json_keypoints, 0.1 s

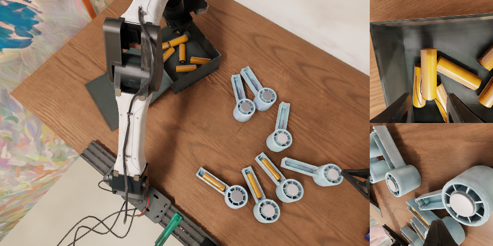R 363 -158 105, 10 68 -72, -16 -70 -69, 0. L 462 460 104, 20 3 -98, -40 -91 -11, 31. Camera 57 118 704, 26 21 -94, 61 -79 -1
{"right": {"points": [350.7, -239.9, 191.7, 364.3, -150.7, 112.0, 361.1, -164.8, 98.2]}, "left": {"points": [437.8, 457.1, 221.5, 451.8, 436.8, 101.3, 472.4, 483.6, 106.8]}}

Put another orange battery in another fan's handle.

{"left": {"points": [447.3, 450.5, 182.1, 453.7, 436.6, 60.3, 475.0, 483.2, 67.1]}}
